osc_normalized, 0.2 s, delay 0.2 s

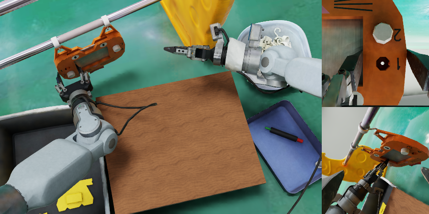R 600 -65 316, 42 90 -13, 43 -33 -84, 100. L 654 228 202, 90 22 -39, -25 97 -3, 55. Camera 114 61 1193, 35 -8 -94, -21 -98 0

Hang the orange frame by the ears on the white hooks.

[0.000, 0.000, 0.000, 0.000, 0.000, 0.000, -0.98, 0.001, -0.003, 0.003, -0.001, 0.010, 0.002, -0.42]
